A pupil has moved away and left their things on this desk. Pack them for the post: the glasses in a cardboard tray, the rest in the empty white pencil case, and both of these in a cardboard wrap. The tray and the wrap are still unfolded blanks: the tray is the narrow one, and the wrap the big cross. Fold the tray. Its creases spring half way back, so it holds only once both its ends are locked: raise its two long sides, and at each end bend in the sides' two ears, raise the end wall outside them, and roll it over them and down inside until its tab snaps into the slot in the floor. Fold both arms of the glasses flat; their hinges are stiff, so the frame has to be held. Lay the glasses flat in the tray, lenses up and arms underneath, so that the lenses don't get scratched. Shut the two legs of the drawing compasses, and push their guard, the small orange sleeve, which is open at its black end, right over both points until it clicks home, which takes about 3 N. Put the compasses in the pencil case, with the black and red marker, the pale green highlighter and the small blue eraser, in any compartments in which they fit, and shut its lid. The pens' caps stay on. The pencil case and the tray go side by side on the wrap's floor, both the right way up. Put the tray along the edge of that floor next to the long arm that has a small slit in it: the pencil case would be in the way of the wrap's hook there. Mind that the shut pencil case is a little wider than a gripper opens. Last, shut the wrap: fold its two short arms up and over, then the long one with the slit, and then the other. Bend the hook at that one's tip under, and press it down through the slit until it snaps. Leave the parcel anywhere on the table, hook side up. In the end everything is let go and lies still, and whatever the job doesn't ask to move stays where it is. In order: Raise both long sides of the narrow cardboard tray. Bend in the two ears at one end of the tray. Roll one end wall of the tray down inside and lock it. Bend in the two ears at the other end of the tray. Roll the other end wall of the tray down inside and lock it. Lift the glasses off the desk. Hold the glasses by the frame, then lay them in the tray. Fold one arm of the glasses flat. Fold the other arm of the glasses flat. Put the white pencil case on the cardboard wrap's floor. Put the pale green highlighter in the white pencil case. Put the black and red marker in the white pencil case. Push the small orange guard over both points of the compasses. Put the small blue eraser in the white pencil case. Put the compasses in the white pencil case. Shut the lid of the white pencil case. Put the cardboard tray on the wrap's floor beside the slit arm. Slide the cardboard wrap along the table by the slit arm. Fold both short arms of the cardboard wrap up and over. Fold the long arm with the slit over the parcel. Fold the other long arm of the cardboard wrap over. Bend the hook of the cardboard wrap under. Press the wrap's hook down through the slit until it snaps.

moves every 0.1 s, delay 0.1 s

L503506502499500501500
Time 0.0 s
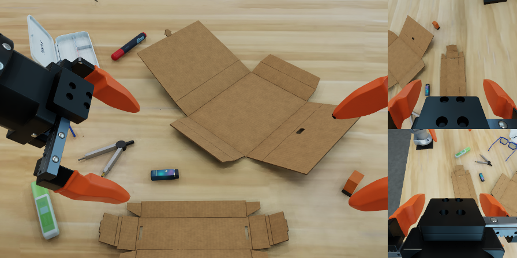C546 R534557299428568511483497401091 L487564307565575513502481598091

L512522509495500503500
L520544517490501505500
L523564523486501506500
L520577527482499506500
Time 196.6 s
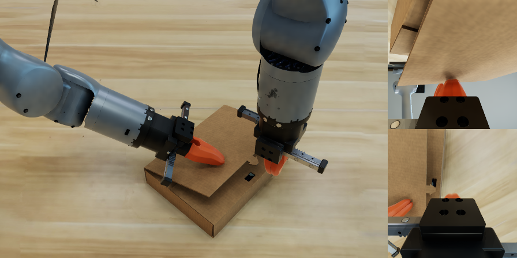C546 R532606331506600500421505561000 L514609338587548491490500400000

R498498505487512502500
R500499505493507501500
R501500504
hold
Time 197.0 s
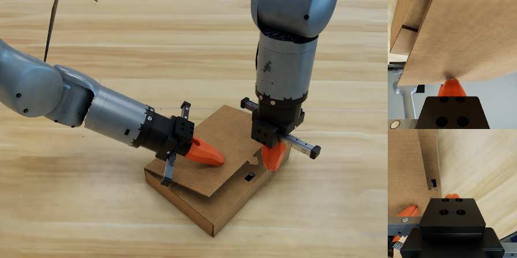C546 R531605332503599486429512570000 L514609338587548491490500400000

hold
R501502500497501505500 L501504499
R501506499495502510500 L501508499
R501506504497502506500 L500507497
R497505507 L500503497
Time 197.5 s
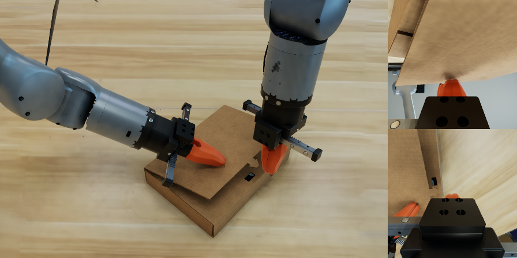C546 R531607332495598481430509570000 L514611338587548492490500400000

R494509506 L500501498
R495512504 L500501498
R497509502 L500501498
R498509501 L500501498
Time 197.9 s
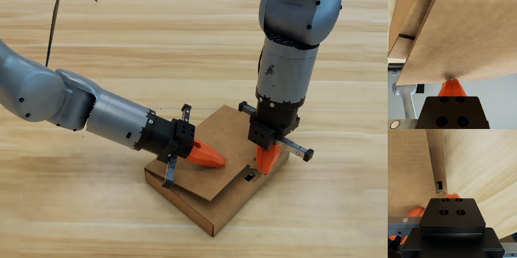C546 R529611334495598481430509570000 L514611338587548492490500400000

R497511502 L500501498
R497510503
R496508503
R495505505
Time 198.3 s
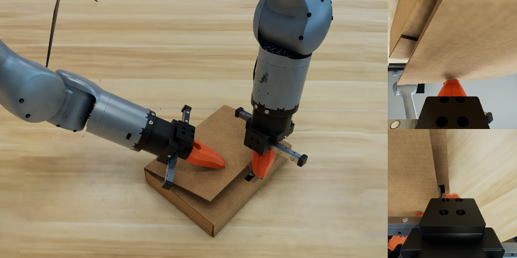C546 R528614335495598481430510570000 L514611338587548491490500400000

R494504505
R496502503
R498500501
R503499497
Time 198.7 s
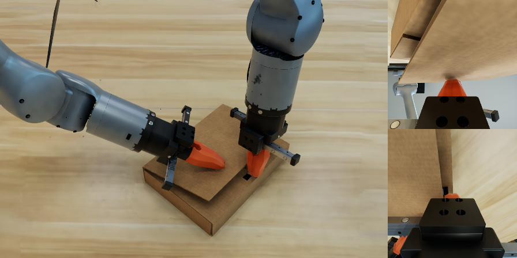C546 R527616337495598481429510570000 L514611338587548491490500400000

R506498494
R507496493
R507496494
R506497495
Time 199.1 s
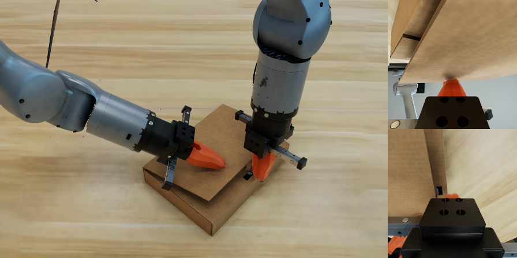C546 R529615334495598481430510570000 L514611338587548491490500400000

R506497495
R505497496
R505497496
R504498497
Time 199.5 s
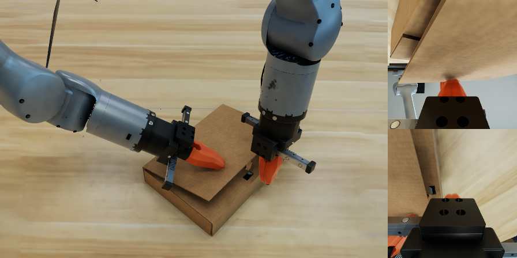C546 R531614332495598481430510570000 L514611338587548491490500400000

R504498497
R504498497
R504498497
R504498497
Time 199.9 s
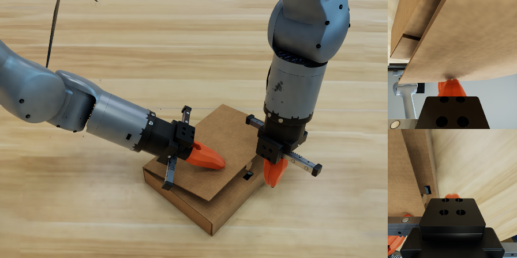C546 R533614331495598481430510570000 L514611338587548491490500400000

R503498498
R501498500 L500502500
L501504500
L501506499
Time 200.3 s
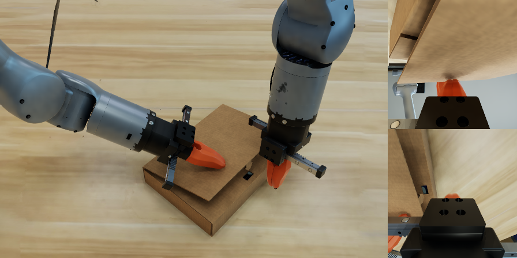C546 R533614330495598481430510570000 L514611338587548492490500400000

L500506498
L500506497
L500505498
L500503498
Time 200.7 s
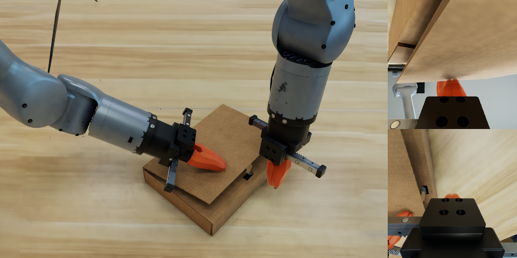C546 R533614330495598481430510570000 L515613338587548492490501400000

L500502499
L500502499
L500502499
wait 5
L500502499
L500504499
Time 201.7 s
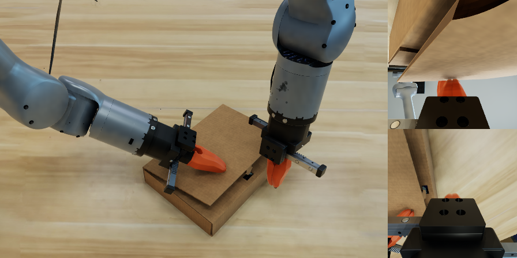C546 R533613330495598481429510570000 L515613338587548491490500400000

L500505499
L500504500
L500504500
L500505500
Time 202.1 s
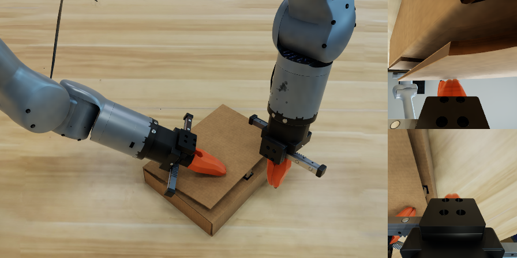C546 R533613330495598481429510570000 L515615337587548491490500400000

L500505500
L500504500
L500504500
L500506500
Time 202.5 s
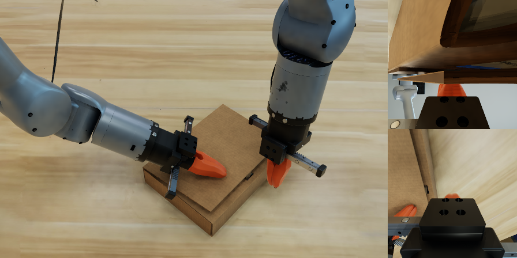C546 R533613330495598481429510570000 L515616337587548491490500401000

L499507499
L499505500
L499504500
L499504499
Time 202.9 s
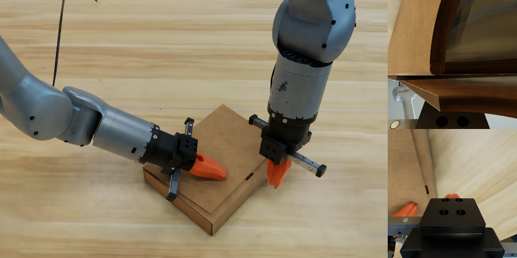C546 R533613330495598481429510570000 L515618337588547491490501401000

L499504499
L499504499
L498504499
L498504499
L499504499
L498504499
R506487494500500500521 L493491504500500501514
R512473489500500500521 L488477509500500501512
R512477490501500500540 L489476514501499500533
R509488492501500500540 L491483514502499499524
